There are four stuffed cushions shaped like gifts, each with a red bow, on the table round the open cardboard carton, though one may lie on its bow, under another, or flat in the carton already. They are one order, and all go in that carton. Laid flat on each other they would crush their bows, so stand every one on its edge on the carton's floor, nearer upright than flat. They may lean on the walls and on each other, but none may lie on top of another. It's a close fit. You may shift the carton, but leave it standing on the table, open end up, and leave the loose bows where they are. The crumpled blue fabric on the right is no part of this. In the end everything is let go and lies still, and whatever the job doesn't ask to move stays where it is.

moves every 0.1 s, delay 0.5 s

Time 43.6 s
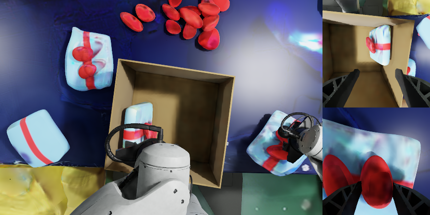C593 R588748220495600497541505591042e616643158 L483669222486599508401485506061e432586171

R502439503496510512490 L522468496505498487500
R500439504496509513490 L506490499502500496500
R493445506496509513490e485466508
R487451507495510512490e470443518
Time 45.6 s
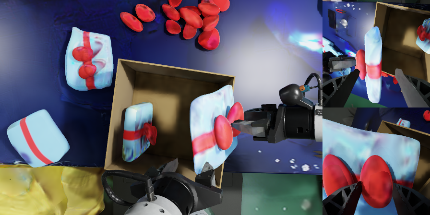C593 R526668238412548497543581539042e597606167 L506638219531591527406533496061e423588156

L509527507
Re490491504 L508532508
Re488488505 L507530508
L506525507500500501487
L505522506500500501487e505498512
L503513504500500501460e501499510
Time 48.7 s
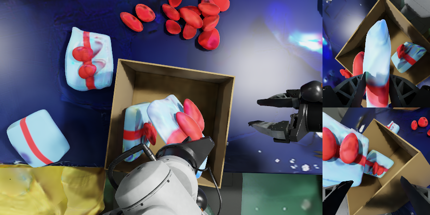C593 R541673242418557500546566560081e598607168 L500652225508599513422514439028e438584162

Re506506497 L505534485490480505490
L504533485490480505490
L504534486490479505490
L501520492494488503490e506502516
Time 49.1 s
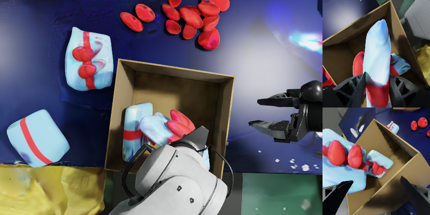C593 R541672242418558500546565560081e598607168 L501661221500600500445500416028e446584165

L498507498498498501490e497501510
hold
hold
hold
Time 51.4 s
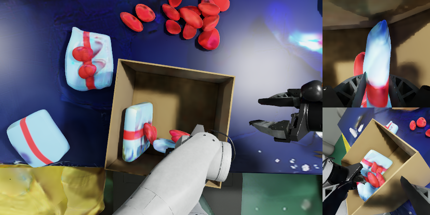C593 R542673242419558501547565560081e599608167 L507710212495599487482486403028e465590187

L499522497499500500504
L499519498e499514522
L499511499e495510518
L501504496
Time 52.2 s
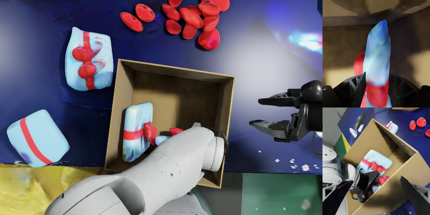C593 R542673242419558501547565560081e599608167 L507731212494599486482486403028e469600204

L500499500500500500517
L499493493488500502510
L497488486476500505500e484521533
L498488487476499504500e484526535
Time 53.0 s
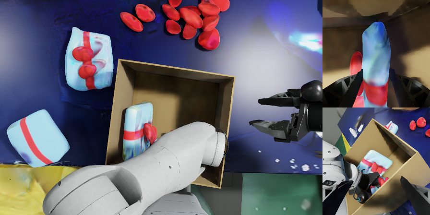C593 R542673242419558501547565560081e599608167 L507730209493597478481477405044e467601208

L501465510e483487494
L506452516505499497540
L504448518510499497540
L503443519513500498533
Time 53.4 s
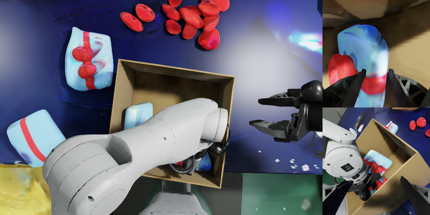C593 R542673242419558501547565560081e599608167 L506724202489584447484446418038e463610218

L503440519515500498514
L505438520516500497505
L505438520516500496500
L503463512510500497500
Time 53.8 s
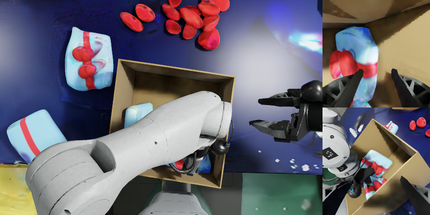C593 R542673242419558501547565560081e599608167 L506710205490584447484446418059e457605214

L502487505504500499500
hold
hold
hold
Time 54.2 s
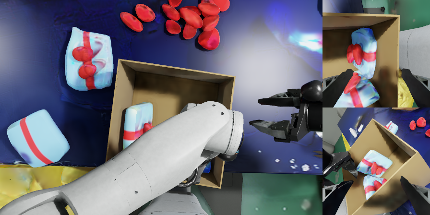C593 R542673242419558501547565560081e599608167 L507686212491593464483463409081e452593200

hold
R488493509508494499500 L481489515502498495500
R477487518516487498500 L463479531503495489500
R472484521518483498500 L455478534502495488500
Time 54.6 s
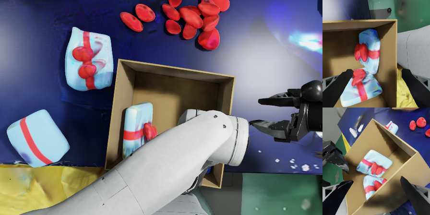C593 R542673242419558501547565560081e599608168 L508679214493595469482469407081e448590194

R472485522518483498500 L453483530501497490500
R471485522518484497500e495500526 L452490525500500493500
R471485521518484497500e493500526 L451496521500502495500
R471484521518484498500 L451505516499505499500
R471485521517484498500 L449511512498507501500
R472486521518483497500 L448519506498510504500
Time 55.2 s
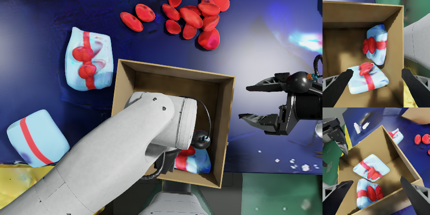C593 R533667249420560499535548580081e598608174 L493673225505596473482474405081e433590191

R472486521518483497500 L446526502497513507500
R471485522518484498500 L446530499496514508500e496502501
R472485522518484498500 L445532499496514509500e499500500
R472486521517484497500 L444531499497515510500
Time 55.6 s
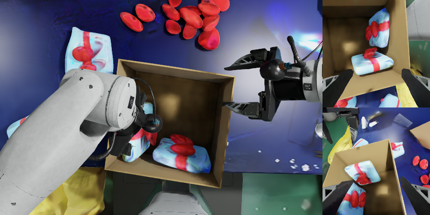C593 R521661258422563497515523596081e594607184 L471672232507596473475475406081e419594190

R471486522518484497500 L445531498497515510500
R471485522518484498500e479504525 L446533497496514509500
R472485522518484498500e479505525 L447533497496515509500e505500505
R471485522518484498500 L450536498495512510500e514499514
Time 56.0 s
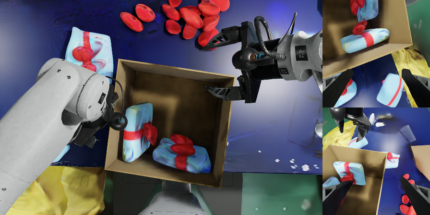C593 R509654267425566496491495599081e585605195 L448683233491595470460469414081e414597190

R471485522518484498500 L451536498494510513500
R483491513510491499500 L457542500491507513500
R495499504 L463546501490504514500
L466550503490501516500e529535558
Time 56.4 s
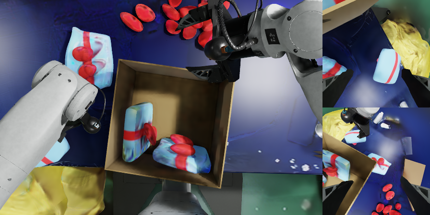C593 R497648275427569497467469589081e575605204 L425696233471591471446459426081e413598192

L469552503488499516500e533548560
L474556506487495519500
L479561508486492521500
L491541502490495512500
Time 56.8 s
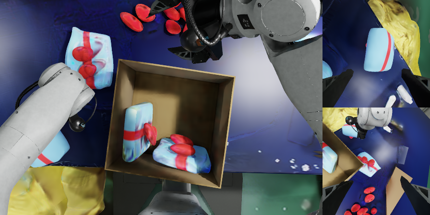C593 R488643281429570498453454575081e567606211 L406711234451582469446444438081e418603203

L499519497496499502500
L501503499
hold
hold
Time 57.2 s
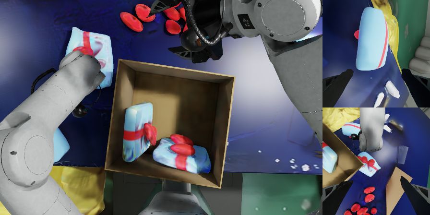C593 R488643281429570498453454575081e567606211 L393731238435561454466423446081e428621225

hold
L487511493
L474522486
L469523479
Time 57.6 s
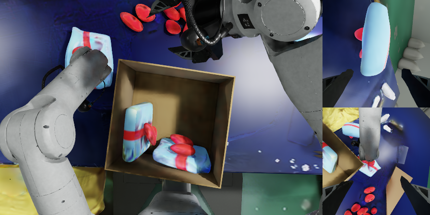C593 R488643281429570498453454575081e567606211 L392738238433554449472418450081e431635232

L473521479e496514503
L479516483e499511502
L482511486
L490507492499500501460
L494503494499500502460
L498501498500500501460
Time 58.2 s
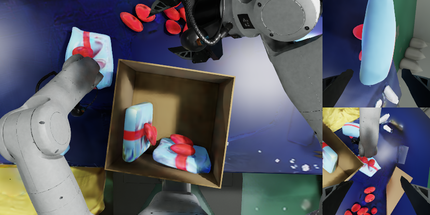C593 R488643281429570498453454575081e567606211 L383746233433555450471419449081e428638232

L499501499500500500460
L500478499502498497460
L500454499504497495460
L499442503509495491460
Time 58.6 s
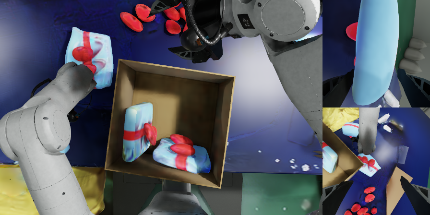C593 R488643281429570498453454575081e567606211 L378750229433554449472418450063e427641233

L500443503512493488490
L499444503514491485490
L500445503515490483490e462451435
L500446503516489483490e464462431
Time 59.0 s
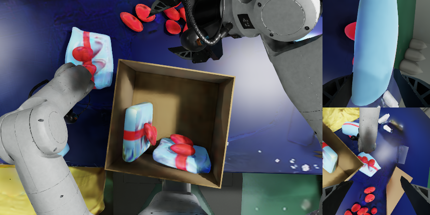C593 R488643281429570498453454575081e567606211 L378745228435556449471419449056e425635230

L502448503516489482490
L501447503516490483490
L500446504516490483490
L499446504516489483490
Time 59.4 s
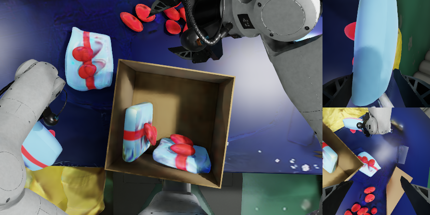C593 R488643281429570498453454575081e567606211 L378725228449571452464432437056e418613215

L498446503516489483490
L501449504516490483490e504492465
L504452506516490484490e506493473
L508459508514489485490
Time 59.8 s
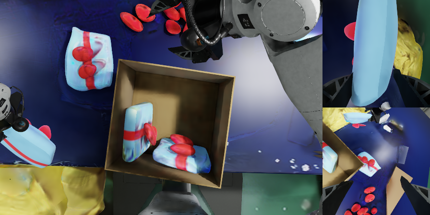C593 R488643281429570498453454575081e567606211 L379701228479592466460460417056e407600186

L515466511514490484490
L526477516514490483490
L533484520514490483490
L540492523514491483490e499502483
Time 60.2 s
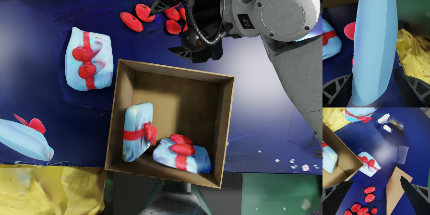C593 R488643281429570498453454575081e567606211 L381681230508599486467490406056e405598168

L543495524514491482490e499503483
L544497523513491483490
L545497523513491483490
L546497523513491482490
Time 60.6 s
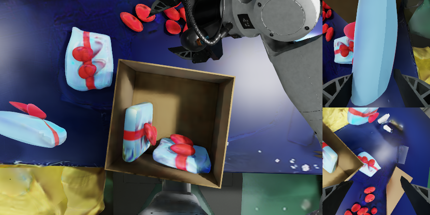C593 R488643281429570498453454575081e567606211 L390668236531595510483516403056e404598159

L545497523513491482490e487515483
L545497523513492482490e484518486
L547496523514492482490
L547497522513491482490
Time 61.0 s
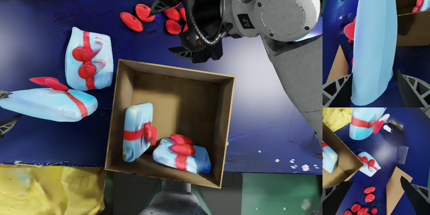C593 R488643281429570498453454575081e567606211 L407666248549579536503539408056e403600153

L547498521513492483490
L547499522513492483490e474526513
L548499522512493482490e468535524
L532499510507498488490
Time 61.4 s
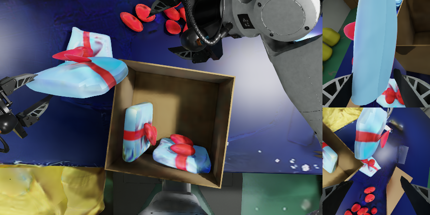C593 R488643281429570498453454575081e567606211 L425664260560555558527555421056e399605148

L513503500500501496490
hold
hold
hold
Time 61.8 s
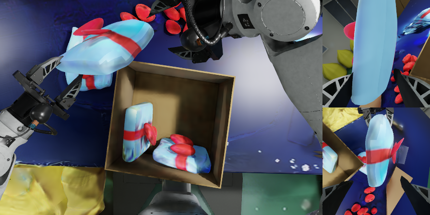C593 R488643281429570498453454575081e567606211 L442662272559525576552561440056e392612150

hold
R490509503500499499500
R480519506500498498500
R476524504499498498500
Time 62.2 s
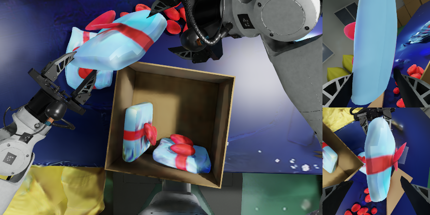C593 R488643281429570498453454575081e567606211 L448662273560519578556559442056e387617153

R478522502
R482518500
R484517498
R491510499500500499460
R496505499500499499460
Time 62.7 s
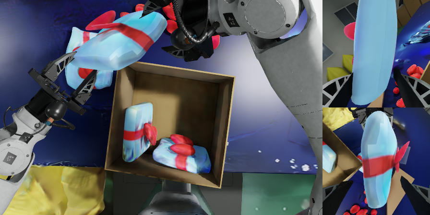C593 R485647282430571497451454574081e564607213 L448662273560519577556559442056e387617153

R499501500500500500460
R498501500500500500460 L500499500501500500495
R499500500500500500460
R499500499500500500460 L500500499500500500495
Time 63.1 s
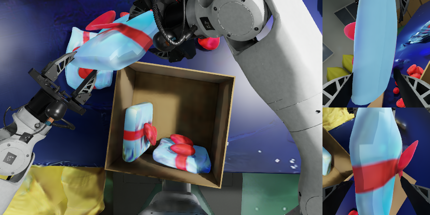C593 R476655283430571497450455574074e560608215 L448662273560519577556559442056e387617153

L500500499500500500505
L500499499500500500530
L500499499500500500530
R499500500500500500460 L498499499500500500519
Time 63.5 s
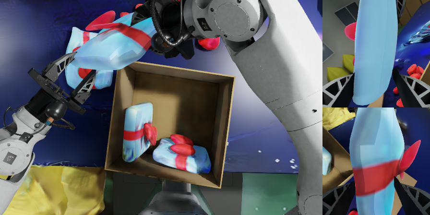C593 R476656283430572497450455574058e560608215 L448662273560519578556559442052e387617153

R500499500500500500460 L497500498
R500499500500500500460 L490498490
R500499500500500500460 L483496482
R500499500500500500460 L475494475
